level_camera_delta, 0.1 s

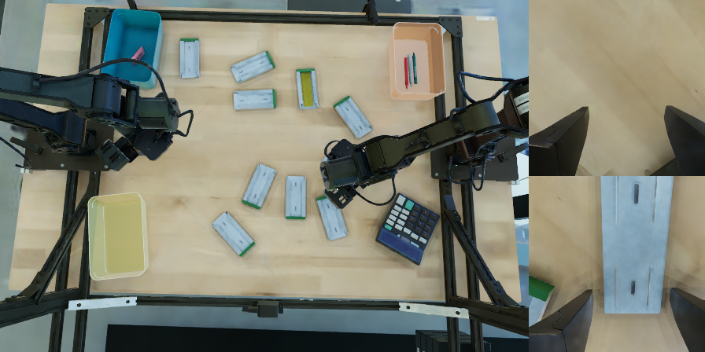R 228 985 170, -1 100 1, 74 0 67, 52. L -252 890 239, 7 100 -7, -71 0 -71, 52. Camera 1004, 1 98 18, 100 -1 0

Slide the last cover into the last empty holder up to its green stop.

R500504500499499500498 L500500500500500500499
